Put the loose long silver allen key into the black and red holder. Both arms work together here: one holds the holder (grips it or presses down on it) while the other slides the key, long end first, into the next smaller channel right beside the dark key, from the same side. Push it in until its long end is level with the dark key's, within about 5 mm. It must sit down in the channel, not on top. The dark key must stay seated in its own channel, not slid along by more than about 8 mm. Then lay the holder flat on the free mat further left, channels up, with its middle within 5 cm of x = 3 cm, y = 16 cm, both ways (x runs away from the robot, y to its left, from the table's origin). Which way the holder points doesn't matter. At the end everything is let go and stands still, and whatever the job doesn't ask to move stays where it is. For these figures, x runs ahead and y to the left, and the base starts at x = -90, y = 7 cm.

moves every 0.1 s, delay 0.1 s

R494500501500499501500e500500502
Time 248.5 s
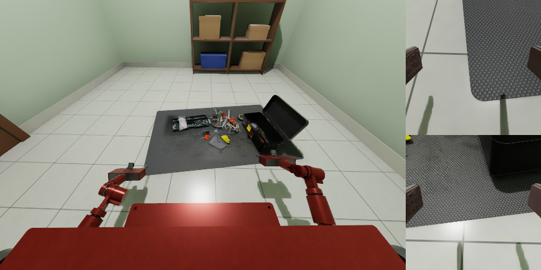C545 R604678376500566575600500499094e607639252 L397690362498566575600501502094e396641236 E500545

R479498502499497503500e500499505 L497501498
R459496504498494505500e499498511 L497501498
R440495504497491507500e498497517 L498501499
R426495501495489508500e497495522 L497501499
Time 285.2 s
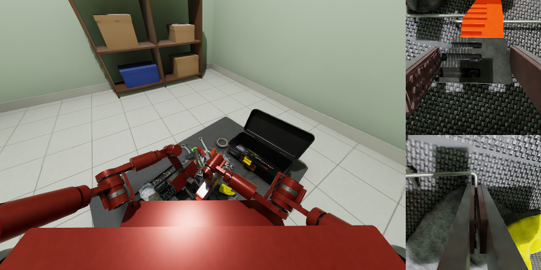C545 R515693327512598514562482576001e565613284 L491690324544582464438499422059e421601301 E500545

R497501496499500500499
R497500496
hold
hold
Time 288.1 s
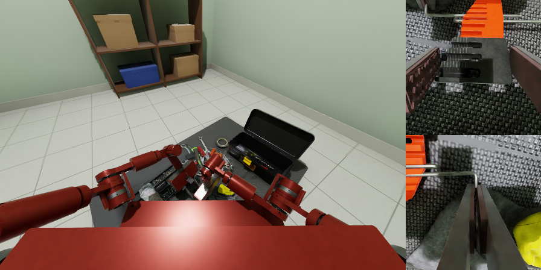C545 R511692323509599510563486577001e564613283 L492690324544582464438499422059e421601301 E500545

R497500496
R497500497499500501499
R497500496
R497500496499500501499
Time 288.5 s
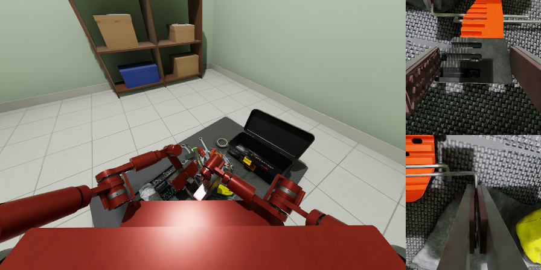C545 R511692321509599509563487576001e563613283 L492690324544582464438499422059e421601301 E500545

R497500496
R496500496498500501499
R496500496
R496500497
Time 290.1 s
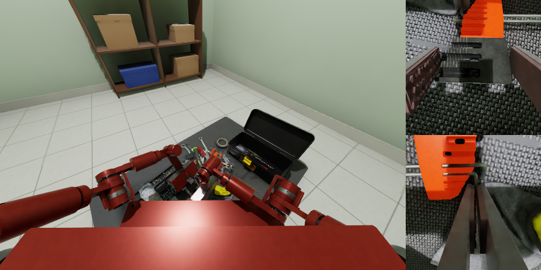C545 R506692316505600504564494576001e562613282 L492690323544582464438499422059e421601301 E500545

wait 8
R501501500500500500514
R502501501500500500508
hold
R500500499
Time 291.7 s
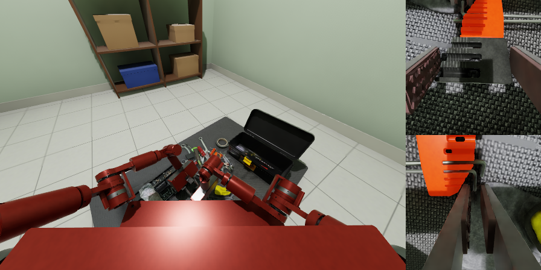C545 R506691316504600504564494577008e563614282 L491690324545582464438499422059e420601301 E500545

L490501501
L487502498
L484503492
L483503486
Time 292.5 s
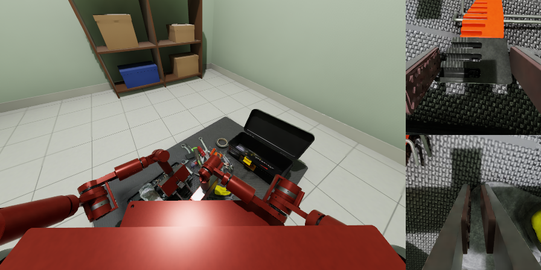C545 R506691316504600504564494577008e563614282 L478692316545582464438499422059e403611294 E500545

L488507491
L490506494
L494503497
L498502499
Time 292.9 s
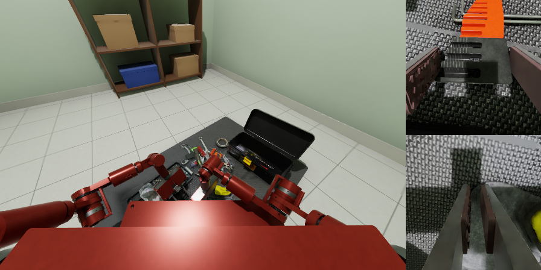C545 R506691316504600504564494577008e563614282 L475693314545582464438500422059e400614290 E500545

hold
hold
hold
R502501501500500501506
R503502501499500501506
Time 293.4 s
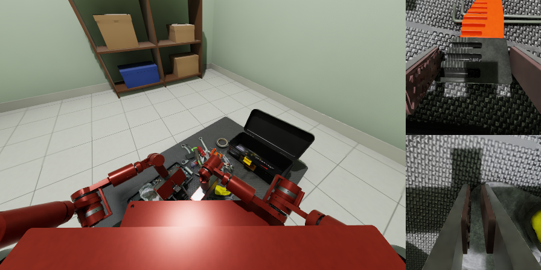C545 R506691316503600504564495577011e563614282 L475693314545582464438500421059e399614290 E500545

R504503502
R503502502499500501500
R503502501
R503503502
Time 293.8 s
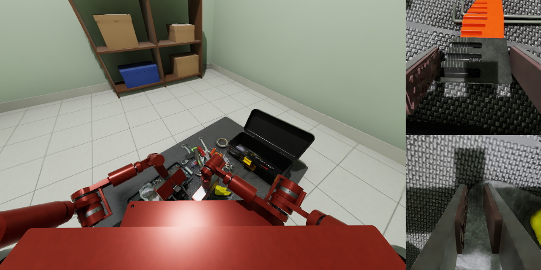C545 R507692316503600503564496577013e564614283 L475693314545582464438500421059e399614290 E500545

R502504502
R503504501
R502502501
R501503500
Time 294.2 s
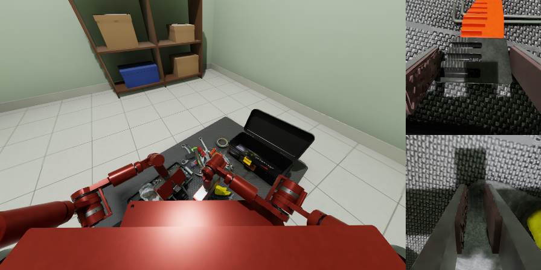C545 R508693317502600503564496577013e565615283 L475693314545582464438500421059e399614290 E500545

R500504500
R500505500
R500505500
R500504500
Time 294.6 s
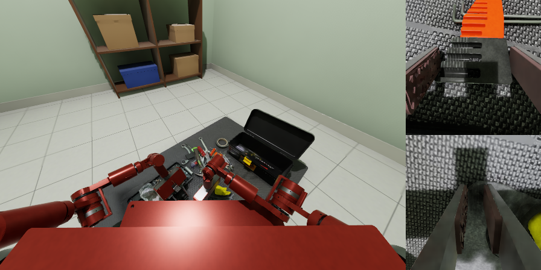C545 R508694317502600503564497577013e566615283 L475693314545582464438500421059e399614290 E500545

R500503500
R500502500500500500486
R500500500500500500486
R500500500
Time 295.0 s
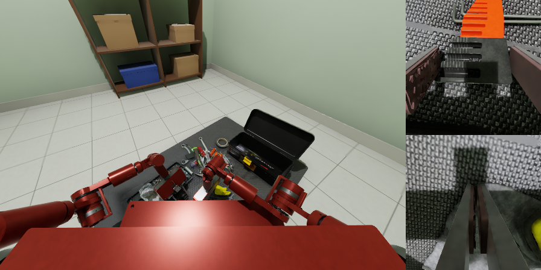C545 R507694317502600503564497577000e565615282 L475693314545582464438500421059e399614290 E500545

hold
hold
hold
R501498501 L500499500500500500514
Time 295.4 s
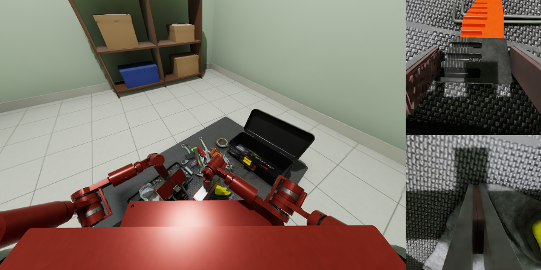C545 R508694317501600503564497577000e565615282 L475693314545582464438500421059e399614290 E500545

R503496503 L500498500500500500507
R506497506 L500498500500500500510
R508498509 L500498500
R508499510 L500497500
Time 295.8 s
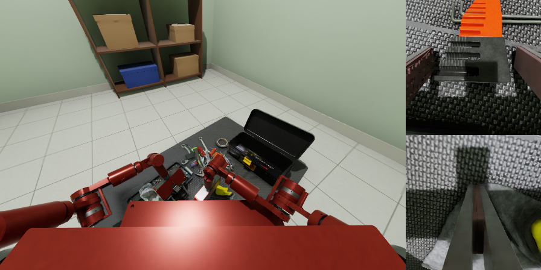C545 R509694317502600502564498577000e567615283 L474693314545582464438500421071e399614290 E500545

R509499510 L501493500
R509500510 L500490500e501503497
R509501510 L500490500e501503497
R507500509 L501492500
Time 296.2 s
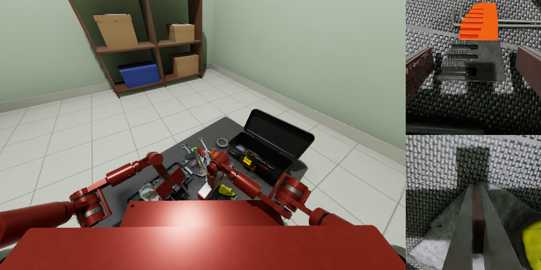C545 R514694322502600502564497577000e569615285 L473690314544582464438499421072e398615290 E500545

R506500507 L500491500
R504500506 L500490500
R504500505 L500492501
R503500504 L500492501
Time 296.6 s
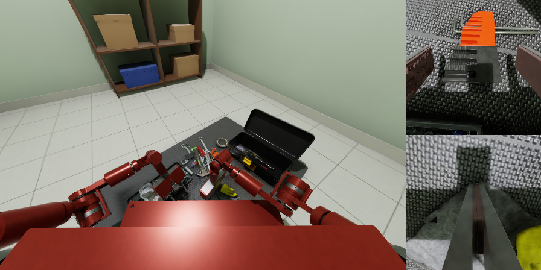C545 R516694324502600502564497577000e570614286 L474687314544582464438499422072e398615290 E500545

R503501503 L500493500
R502500504 L500494500
R502500503 L500494500
R502500503 L500494500
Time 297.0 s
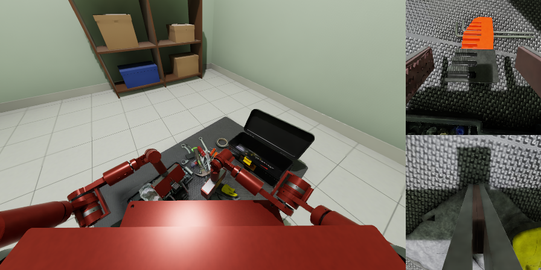C545 R517694326502600502564497577000e571614287 L474684314544582464438499422072e397614290 E500545

R502501503 L500495500
R501501502 L500497501
R501500501 L500498500
R501500502 L500497500
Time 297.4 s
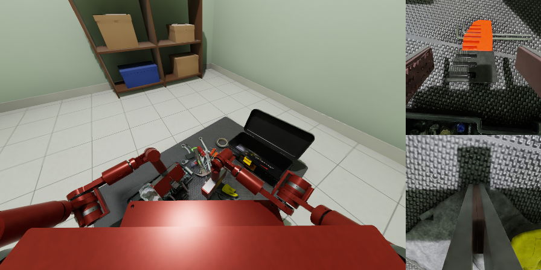C545 R518694327502600502564497577000e571614287 L474682314544582464438499422072e396614290 E500545

R501501502 L500496500
R501500502 L500495500
R501500502 L500496500
R502501502 L501496500
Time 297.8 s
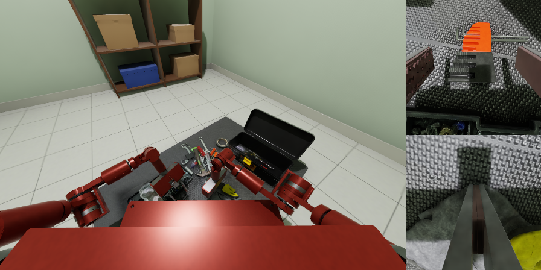C545 R518694327502600502564497577000e572614288 L474681314544582464438499422072e396613291 E500545

R502501501 L501496500
R501500502 L500495501
R501500502 L500496501
L500497500
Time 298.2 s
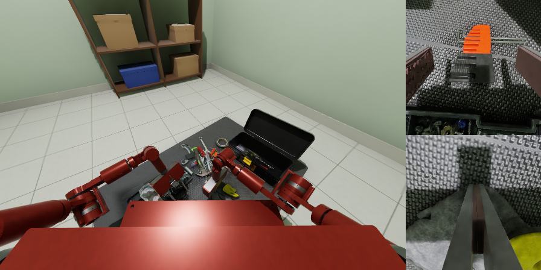C545 R519694328502600502564497577000e572614288 L474679314544582464438499422072e396613291 E500545

hold
hold
hold
hold
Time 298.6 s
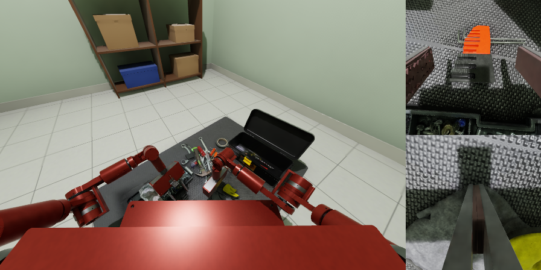C545 R519694328502600502564497577000e572614288 L474678314544582464438499422072e395613291 E500545

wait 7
R498501498
R496501497
R497500498500500500526
R499499499500500500526
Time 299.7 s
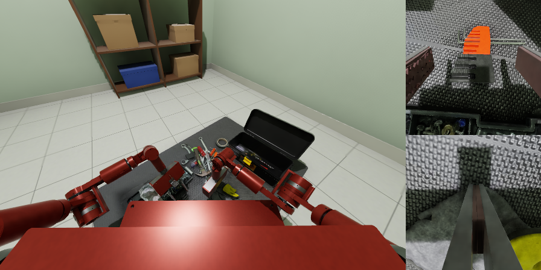C545 R518694328502600502564497577005e572614288 L474678314544582464438499422072e395613291 E500545

R500497500500500500515
R500495500
R500483501
R500472503
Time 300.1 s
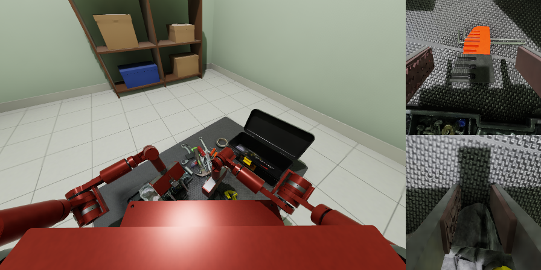C545 R518690327503600502564497577025e572612289 L474678314544582464438499422072e395613291 E500545

R500465507
R500462508
R501470506
R501479504
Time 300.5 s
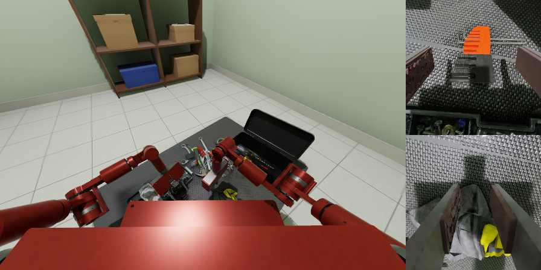C545 R518677330502600502564497577025e572609292 L474678314544582464438499422072e395613291 E500545

R500490502
R500498501
hold
hold
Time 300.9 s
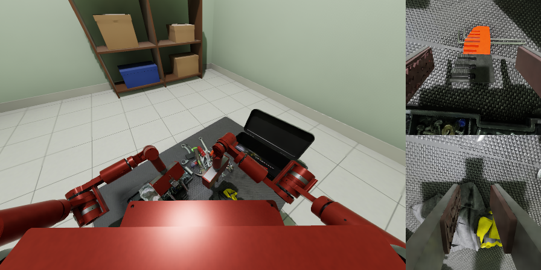C545 R518673331502600502564497577025e572608294 L474678314544582464438499422072e395613291 E500545

hold
hold
hold
hold
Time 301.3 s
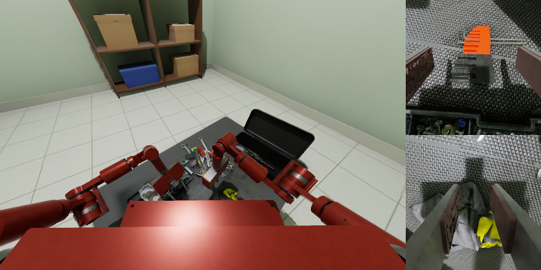C545 R518673331502600502564497577025e572608294 L474678314544582464438499422072e395613291 E500545

hold
hold
hold
hold
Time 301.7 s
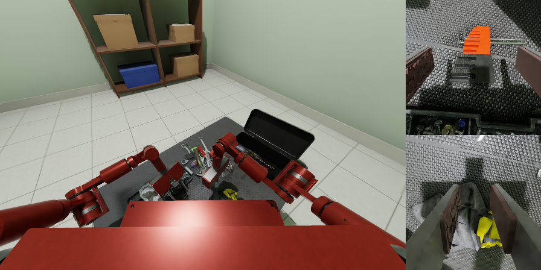C545 R518673331502600502564497577025e572608294 L474678314544582464438499422072e395613291 E500545

hold
hold
hold
hold
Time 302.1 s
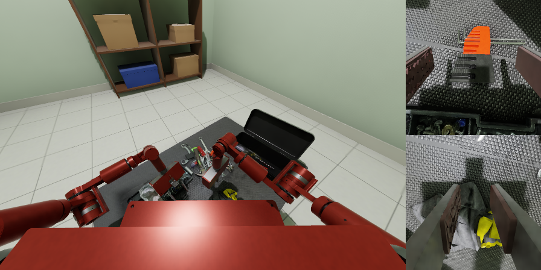C545 R518673331502600502564497577025e572608294 L474678314544582464438499422072e395613291 E500545

done
